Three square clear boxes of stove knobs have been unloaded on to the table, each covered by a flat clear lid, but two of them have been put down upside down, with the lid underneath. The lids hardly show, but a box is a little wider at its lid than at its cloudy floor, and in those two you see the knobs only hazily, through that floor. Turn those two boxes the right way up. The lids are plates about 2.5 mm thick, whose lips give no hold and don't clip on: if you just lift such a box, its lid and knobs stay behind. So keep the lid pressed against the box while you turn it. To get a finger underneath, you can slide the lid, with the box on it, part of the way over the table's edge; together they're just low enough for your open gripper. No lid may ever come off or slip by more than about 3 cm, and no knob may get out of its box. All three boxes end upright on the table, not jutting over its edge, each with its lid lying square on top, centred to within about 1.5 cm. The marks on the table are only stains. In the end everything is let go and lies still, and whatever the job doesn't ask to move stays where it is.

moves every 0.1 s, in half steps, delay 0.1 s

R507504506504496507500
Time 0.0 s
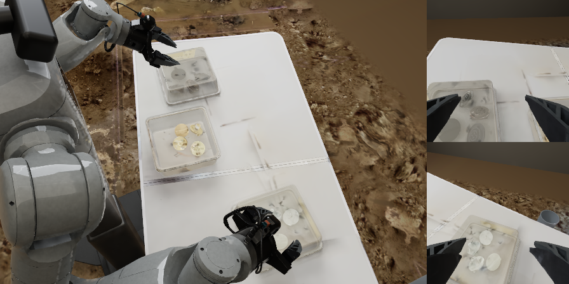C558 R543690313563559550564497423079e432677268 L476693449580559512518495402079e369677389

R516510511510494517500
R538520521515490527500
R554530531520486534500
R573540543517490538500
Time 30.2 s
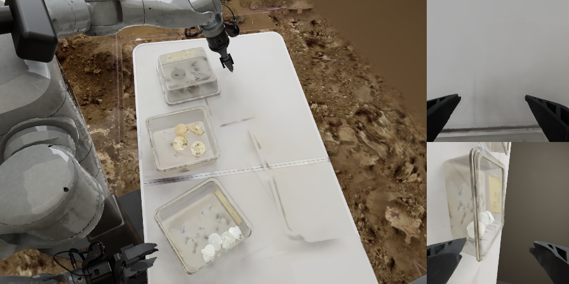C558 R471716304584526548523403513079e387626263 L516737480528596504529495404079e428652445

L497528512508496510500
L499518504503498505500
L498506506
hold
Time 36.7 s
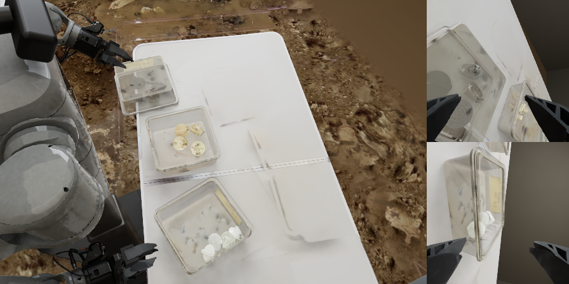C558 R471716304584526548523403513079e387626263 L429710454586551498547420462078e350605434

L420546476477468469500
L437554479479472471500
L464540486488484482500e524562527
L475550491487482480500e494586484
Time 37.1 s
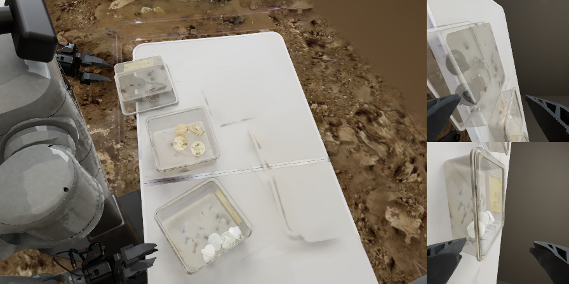C558 R471716304584526548523403513079e387626263 L417717450594533510535408481078e350619434

L481564495481474470500
L487576494480468466500e460648396
L503572497482470466500e483646396
L510554503488478476500
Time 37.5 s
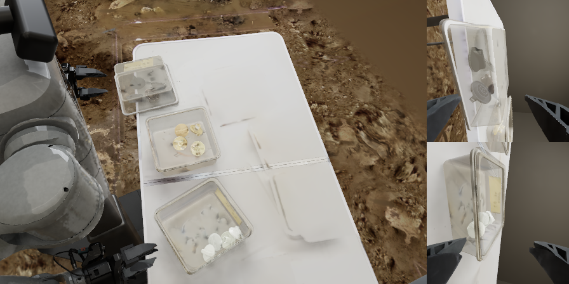C558 R471716304584526548523403513079e387626263 L414730448596516524517401498078e347638424

L506536508494486484500
L503522505496492491500
L501516502497494495500
L499506502e500516479
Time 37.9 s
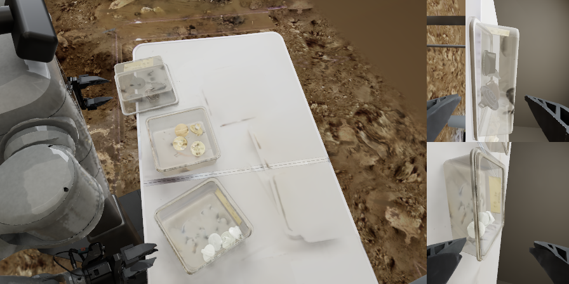C558 R471716304584526548523403513079e387626263 L414735450595509530509400502078e349650416

Le497508482
L498498506
hold
hold
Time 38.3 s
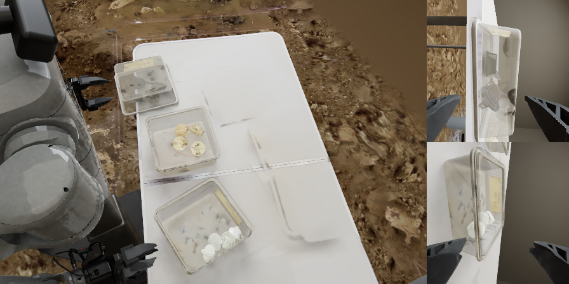C558 R471716304584526548523403513079e387626263 L415735450595509530509400502078e349652414

hold
L509500507501500496500
L519500514502500492500
L535500516503500488500
L546500515503500488500
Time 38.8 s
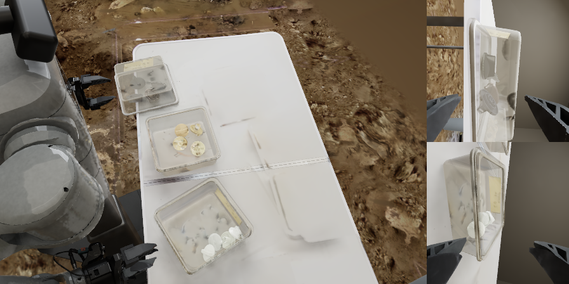C558 R471716304584526548523403513079e387626263 L418735452595504531504400501078e351655413

L552500514502500492500e517530484
L552500514e513526483
L540496519
L533494515503500497500
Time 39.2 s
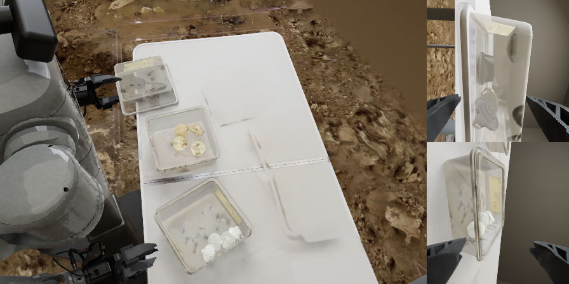C558 R471716304584526548523403513079e387626263 L427735454595501531501400500078e353659411

L523498506
L515500504
L506500502
hold
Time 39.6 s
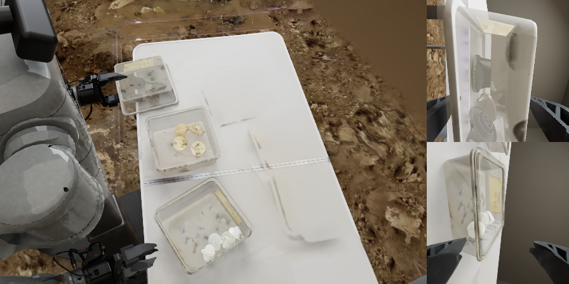C558 R471716304584526548523403513079e387626263 L430735455595500531500400500078e354660412

hold
hold
L502500499500500500460
L502500499500500500460
L500500500500500500460
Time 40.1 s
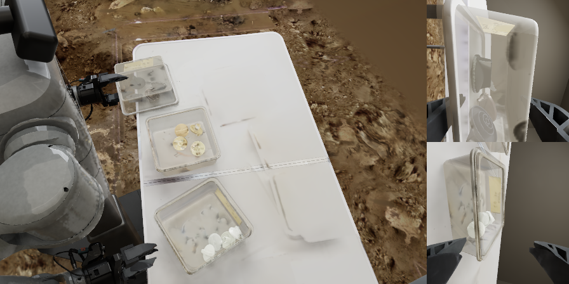C558 R471716304584526548523403513079e387626263 L430735455595500531500400500067e355660412

L500500500500500500460
L500500500500500500460
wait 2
L500488500
L500476500
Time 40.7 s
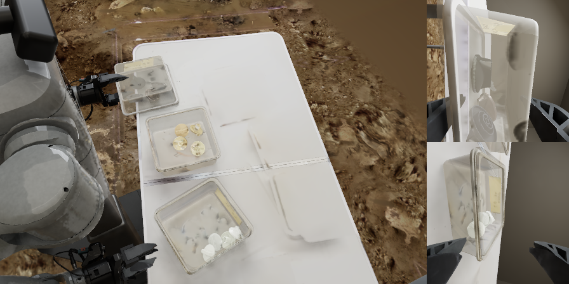C558 R471716304584526548523403513079e387626263 L430735455595501530501400500067e353659412

L501458502504500499490
L505446504510500501490
L509438505523500506490
L512432503532500511490e462448494
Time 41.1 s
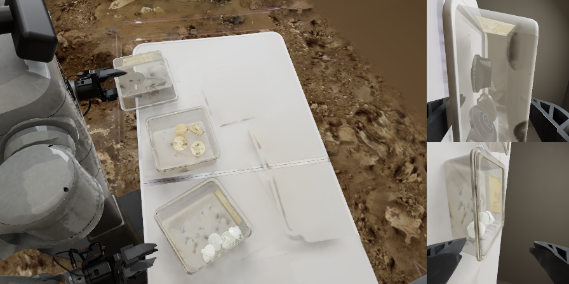C558 R471716304584526548523403513079e387626263 L431726456595501531504400491067e348652413

L514428502545502517490e463444490
L513426506558500522490
L515430506565504528490
L518432503568506531490
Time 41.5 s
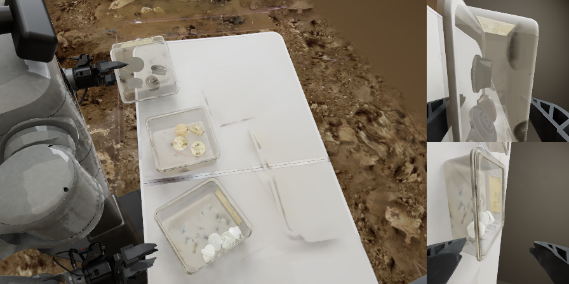C558 R471716304584526548523403513079e387626263 L434713457595506531520414453067e342640413

L518440503570508532490
L518448501570508534490e489432518
L514462502570510534490e493446511
L512468501570512532490
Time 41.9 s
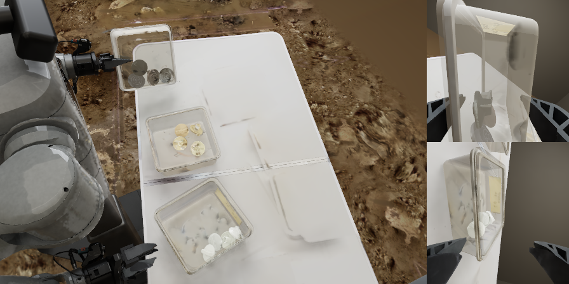C558 R471716304584526548523403513079e387626263 L437704457594515530534456417067e340628416

L510484503571512528490
L508494500570514525490e489512466
L502506501571512522490e484542438
L500508508574510516490
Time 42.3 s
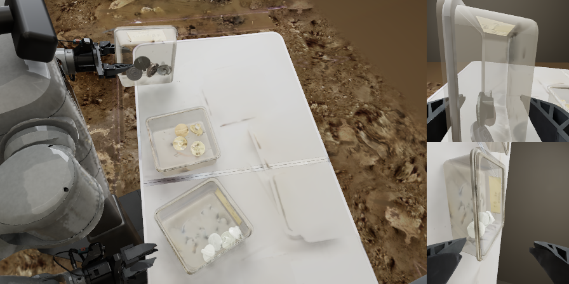C558 R471716304584526548523403513079e387626263 L438704457594518529527512404067e338628412

L496518505575510512490
L493526504576508511490
L491532504575504508490
L488534505575504508490
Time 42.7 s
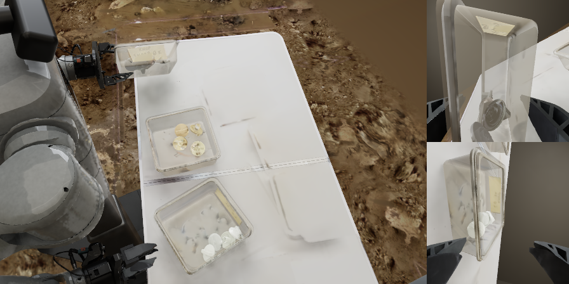C558 R471716304584526548523403513079e387626263 L436709455595511529515564425067e340642397

L485538508576502509490
L485540510578500509490
L486548506576500509490
L486556505573500512490e533544522
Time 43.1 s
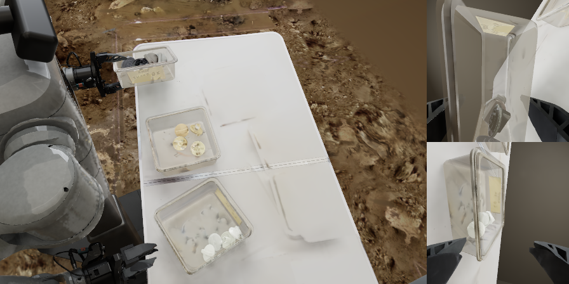C558 R471716304584526548523403513079e387626263 L433717455595503530507593465067e347658386

L487560503559500512490e527532538
L492562492539502511490
L492554498521498506490
L496548501512500503490
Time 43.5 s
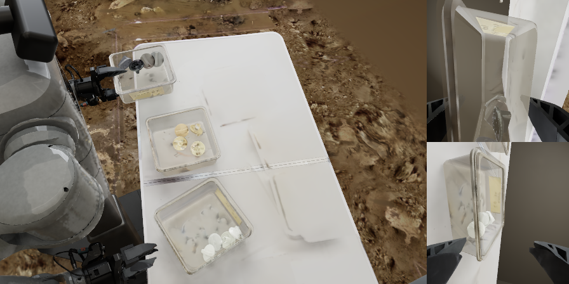C558 R471716304584526548523403513079e387626263 L431729455595501531500600497067e353665390

L499538502
L501528502
L504518501
L503510503
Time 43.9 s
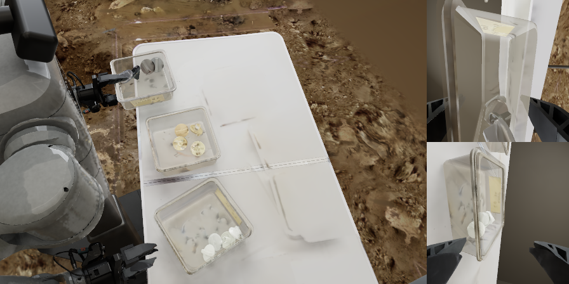C558 R471716304584526548523403513079e387626263 L430735455595501530500600500067e357668393

L501504502
hold
hold
hold
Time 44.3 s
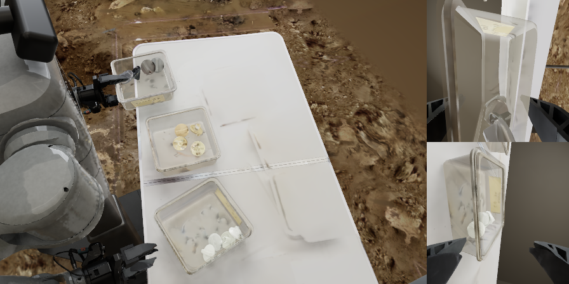C558 R471716304584526548523403513079e387626263 L430735455595500530500600500067e358669393

hold
L500504500500500500514
L500504500500500500512
L485502494500500500510
L468500489
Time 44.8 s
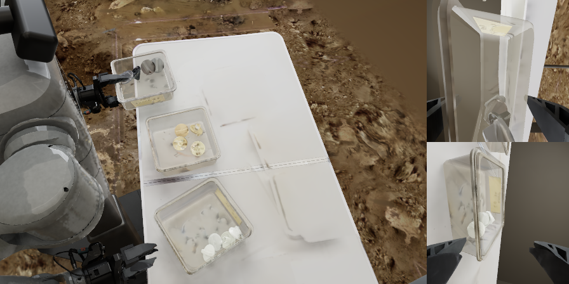C558 R471716304584526548523403513079e387626263 L430735455595500530500600500078e357668394

L451502482
L443502480499500502500
L445492495496500513500
L451480511492500523500
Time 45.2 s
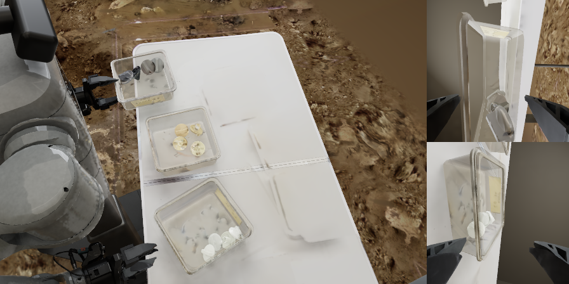C558 R471716304584526548523403513079e387626263 L420736452595504530496600498078e353664392

L477456529494500521500
L501450535495500517500
L521464529497500510500
L529482516
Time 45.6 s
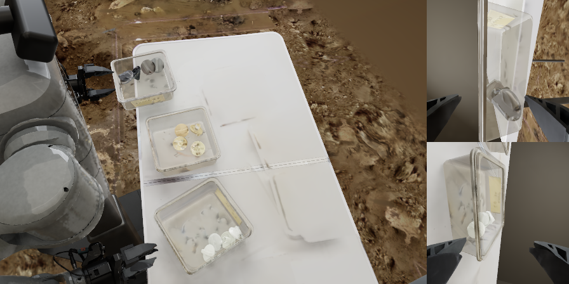C558 R471716304584526548523403513079e387626263 L418729458594519530482598494078e346656390

L535492510499500502500
L538494513
L544492514
L550494516
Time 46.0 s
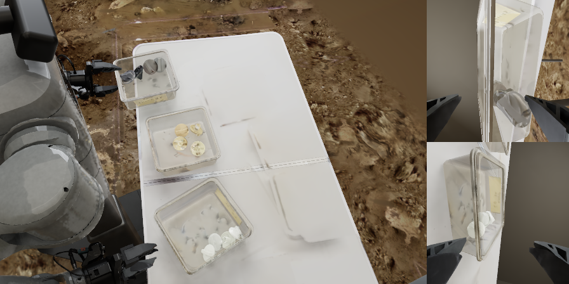C558 R471716304584526548523403513079e387626263 L425729460593521530480598494078e347657390

L552494514e510512515
L552494514e510512517
L553496512
L553494512
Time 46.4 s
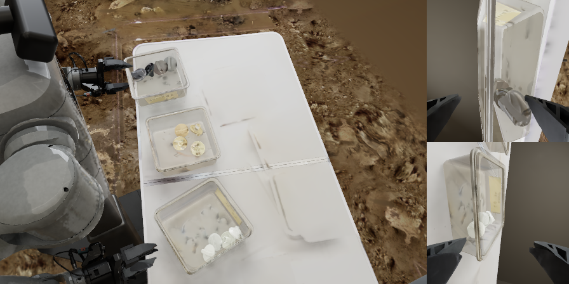C558 R471716304584526548523403513079e387626263 L435729463593521530480598494078e349660392

L553494512500500500500
L552494514
L540492511
L529492508
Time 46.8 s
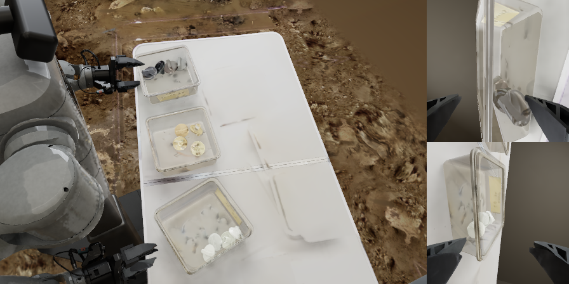C558 R471716304584526548523403513079e387626263 L444729466593522530479598494078e352663394

L515496504
L508496500
L504496501
hold
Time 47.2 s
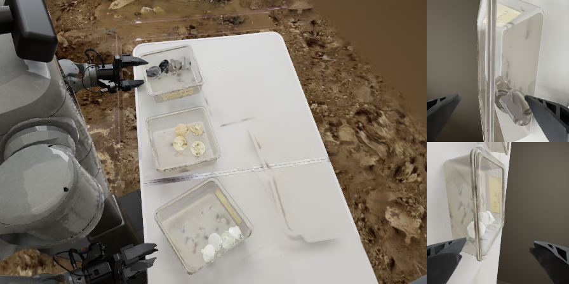C558 R471716304584526548523403513079e387626263 L445728466593521530480598494078e352663394

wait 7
L489496495
L477492492
L458480488
L445468487
L444458487
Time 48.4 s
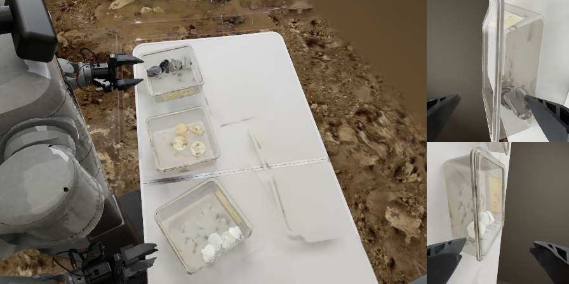C558 R471716304584526548523403513079e387626263 L439724464593520530481598494078e349659392

L449452488
L463460492
L474474495e481468495
L486490498e489482501
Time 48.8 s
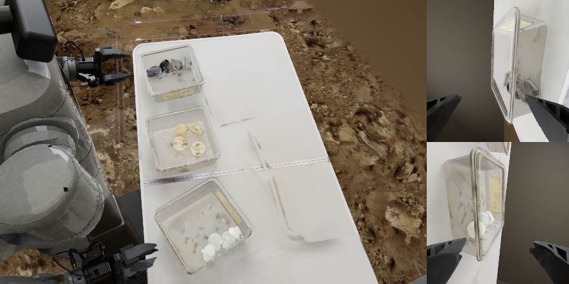C558 R471716304584526548523403513079e387626263 L432716462593520530481598494078e344652389

L494498498
L498502501
L496502501
L496502501
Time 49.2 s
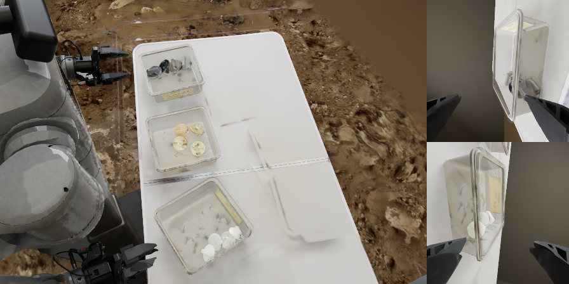C558 R471716304584526548523403513079e387626263 L432715462593520530481598494078e343651389

L496504501
L498502501
hold
hold
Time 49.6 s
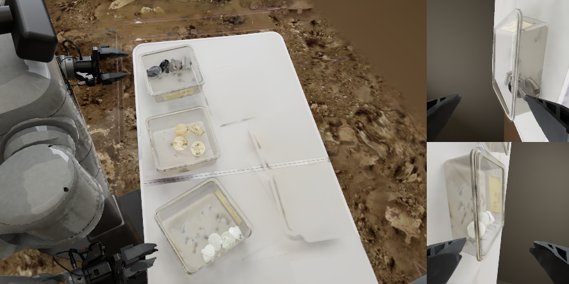C558 R471716304584526548523403513079e387626263 L432716462593521530480598494078e343651389

hold
hold
hold
hold
